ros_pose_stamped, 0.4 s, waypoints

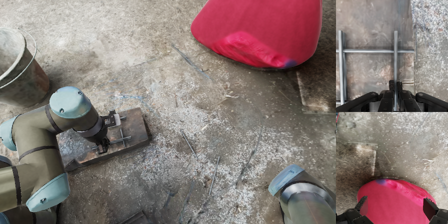R 378 -530 432, 48 1 -88, -4 100 0, 88. L 269 238 89, -4 1 -100, -95 -30 3, 6. Camera 80 3 771, 42 0 -91, 0 -100 0
right_pose: {position: {x: 0.3783, y: -0.5301, z: 0.4318}, orientation: {x: -0.018, y: 0.968, z: 0.003, w: 0.249}}
right_gripper: {position: 0.0875}
left_pose: {position: {x: 0.2695, y: 0.2380, z: 0.0893}, orientation: {x: 0.807, y: -0.590, z: -0.019, w: 0.005}}
left_gripper: {position: 0.0059}

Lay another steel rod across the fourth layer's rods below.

right_gripper: {position: 0.0876}
left_pose: {position: {x: 0.2746, y: 0.2084, z: 0.1179}, orientation: {x: 0.785, y: -0.620, z: -0.015, w: 0.006}}
left_gripper: {position: 0.0337}
